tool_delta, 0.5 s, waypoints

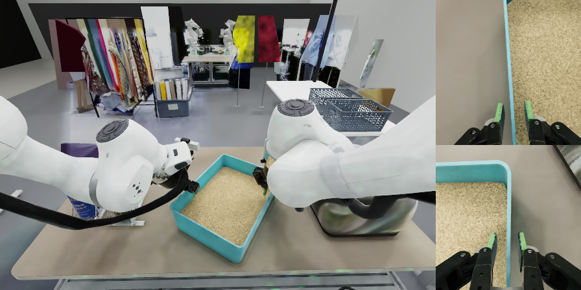R 173 479 455, 5 96 26, 85 9 -52, 28. L -87 480 471, 33 86 38, 85 -9 -52, 30. Camera 566, 0 54 84, 100 0 0

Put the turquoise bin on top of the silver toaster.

R498500509500501500480 L495500507500500500478
